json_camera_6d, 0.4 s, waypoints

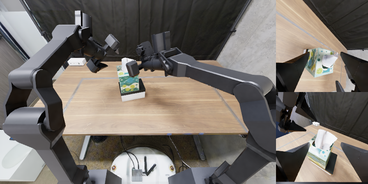R -12 -147 521, -62 -22 76, 74 -48 46, 86. L -139 -173 542, 34 -2 94, 70 -66 -26, 86. Camera 545, -1 -69 -73
{"right": {"position": [-0.012, -0.147, 0.521], "rotation": [-0.264, -0.848, -0.460, 0.743, -0.483, 0.464], "gripper": 0.086}, "left": {"position": [-0.139, -0.173, 0.542], "rotation": [-0.626, -0.751, 0.210, 0.703, -0.660, -0.264], "gripper": 0.086}}

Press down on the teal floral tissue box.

{"right": {"position": [-0.020, -0.144, 0.527], "rotation": [-0.256, -0.845, -0.470, 0.746, -0.481, 0.460], "gripper": 0.042}, "left": {"position": [-0.132, -0.172, 0.556], "rotation": [-0.697, -0.663, 0.275, 0.622, -0.749, -0.230], "gripper": 0.026}}
